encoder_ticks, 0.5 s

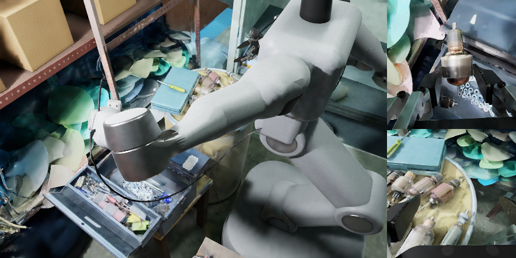R joints -114 77 72 135 18 -30 -40, 307 -325 317, 78 22 -58, 28 -96 2, 100. L joints -37 -28 102 -95 -57 16 22, 504 264 222, 32 -35 -88, -89 -44 -14, 40. Camera -82 755 1109, 32 -58 -75, -87 -49 0
749,2923,2873,3583,2256,1703,1589,100,1627,1735,3213,968,1404,2234,2304,40

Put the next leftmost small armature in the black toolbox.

749,2923,2873,3583,2256,1703,1589,100,1763,1672,3181,1107,1411,2143,2296,0
